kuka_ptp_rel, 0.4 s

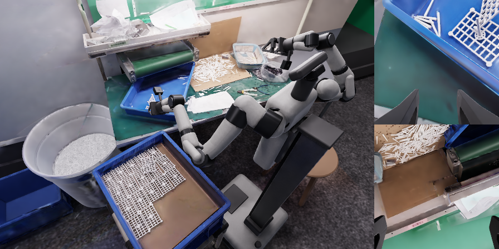R joints 45 70 127 -142 27 -41 -87, 278 -251 403, 79 0 -61, 29 88 37, 90. L joints -11 39 -4 -120 22 70 4, 556 307 128, 71 16 -69, -17 -91 -39, 33. Camera -212 714 983, 50 -43 -75, -65 -76 0

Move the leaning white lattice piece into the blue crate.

R: GRIP(89.4)
L: PTP_REL {A1 -12.02, A2 -6.42, A3 -11.67, A4 13.88, A5 -6.74, A6 -1.61, A7 -1.67}
L: GRIP(34.2)
